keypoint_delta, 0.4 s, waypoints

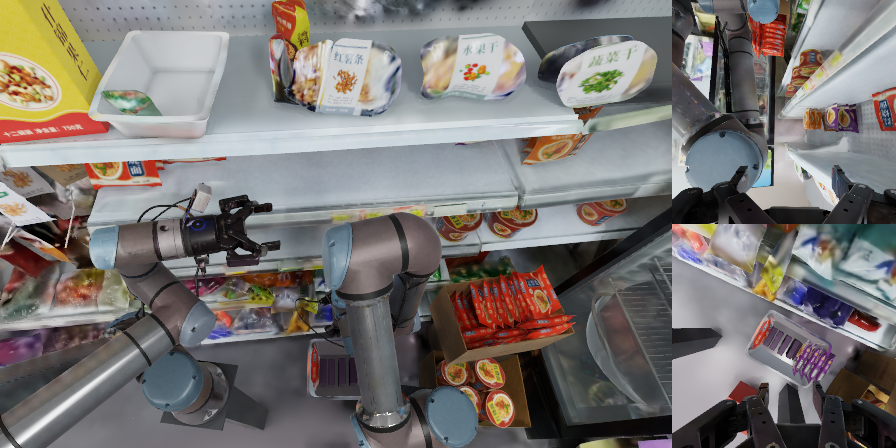R 62 1274 353, 4 100 -4, 86 -1 51, 50. L -104 627 383, 96 14 26, -26 0 96, 87. Camera 2042, 2 85 52, 100 -3 0

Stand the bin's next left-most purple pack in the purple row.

R481700430478499532503500489 L500500500499500504501500496
